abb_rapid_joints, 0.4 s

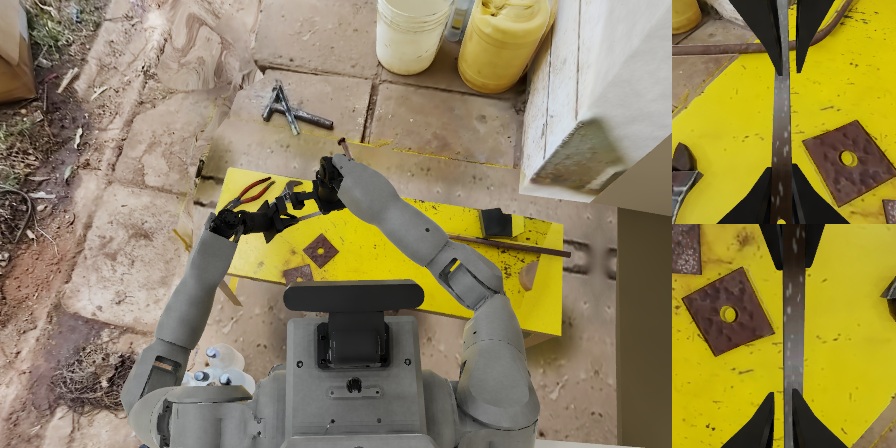R joints -41 -17 55 83 40 -32 95, 557 55 120, -11 16 -98, 95 31 -6, 11. L joints 5 35 -18 -97 6 19 58, 533 143 106, 27 -80 -54, -95 -31 -1, 12. Camera -1 21 1383, 38 0 -93, -1 -100 -1
T_ROB_R: MoveAbsJ [-41.4,-16.6,54.7,82.5,40.5,-31.7,94.7], vmax, fine, tool0;
T_ROB_R: g_MoveTo 11.3;
T_ROB_L: MoveAbsJ [4.5,34.6,-18.0,-97.2,6.0,18.7,57.8], vmax, fine, tool0;
T_ROB_L: g_MoveTo 11.8;

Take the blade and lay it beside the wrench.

T_ROB_R: MoveAbsJ [-44.4,-19.7,58.1,84.0,34.9,-33.2,93.1], vmax, fine, tool0;
T_ROB_R: g_MoveTo 40.1;
T_ROB_L: MoveAbsJ [3.2,35.2,-16.9,-97.5,6.4,18.0,57.9], vmax, fine, tool0;
T_ROB_L: g_MoveTo 0.0;
